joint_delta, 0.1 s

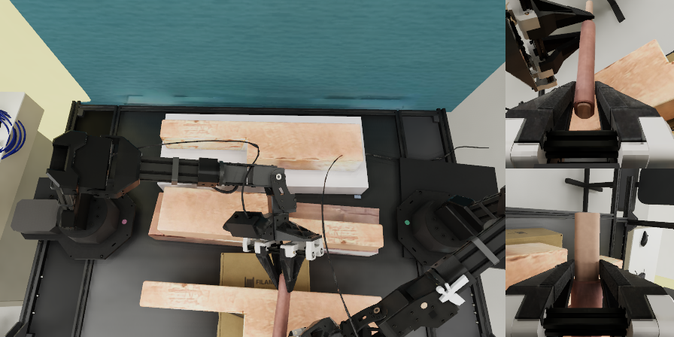R joints 43 2 14 -31 25 -42, -278 -21 235, -30 75 -58, -5 60 80, 23. L joints 3 24 -8 -70 82 143, -162 -27 251, -94 -7 -34, 15 78 -60, 18. Camera -182 29 915, 35 1 -94, 2 -100 0

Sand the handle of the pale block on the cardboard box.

R500500500500500500477 L500500500500500501482
